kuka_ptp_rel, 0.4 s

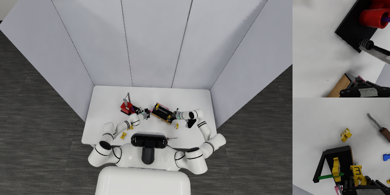R joints 27 89 -110 -81 68 64 151, 393 -164 151, 26 41 -87, -80 60 4, 36. L joints -48 -119 134 51 -15 -31 -170, 469 13 60, 57 -30 -77, 82 30 49, 0. Camera -151 -2 1458, 48 3 -88, 7 -100 0

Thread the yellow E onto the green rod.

R: PTP_REL {A1 -1.01, A2 10.47, A3 -3.26, A4 -20.12, A5 -34.05, A6 20.04, A7 57.75}
R: GRIP(23.7)
